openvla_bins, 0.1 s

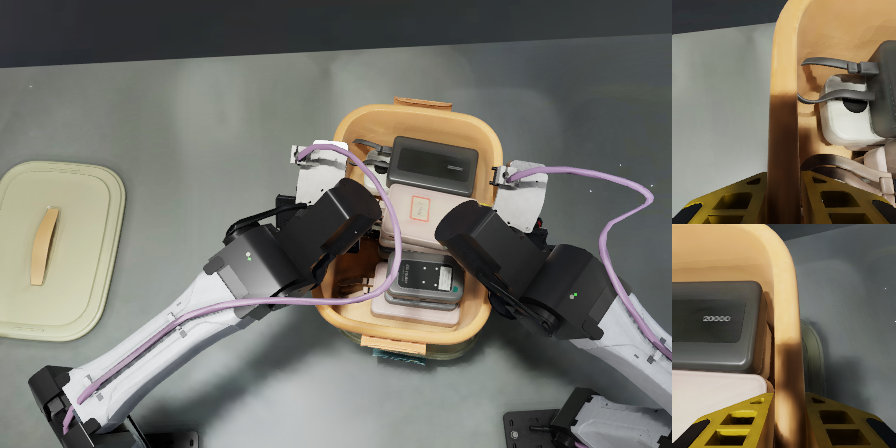R 200 -14 864, 7 -46 89, 99 15 1, 14. L -7 -37 879, 17 -45 88, 98 11 -14, 14. Camera 1118, 0 -32 -95

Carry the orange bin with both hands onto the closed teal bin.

132 128 128 128 128 130 0 132 127 129 128 128 129 0
